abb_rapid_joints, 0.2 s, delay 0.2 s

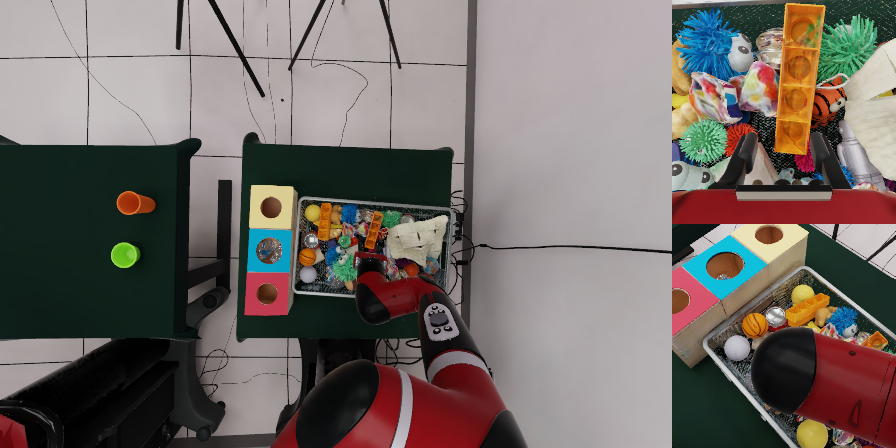R joints -23 -29 -4 103 -42 -15 129, 580 -100 85, 49 -8 -87, -16 -99 0, 42. Camera 656 29 1036, 0 -2 -100, -2 -100 2
MoveAbsJ [-22.7,-29.3,-3.7,103.3,-41.7,-15.3,128.5], vmax, fine, tool0;
g_MoveTo 42.4;

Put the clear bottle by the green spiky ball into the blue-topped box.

MoveAbsJ [-24.6,-34.9,-1.2,106.6,-44.1,-12.0,127.9], vmax, fine, tool0;
g_MoveTo 43.1;
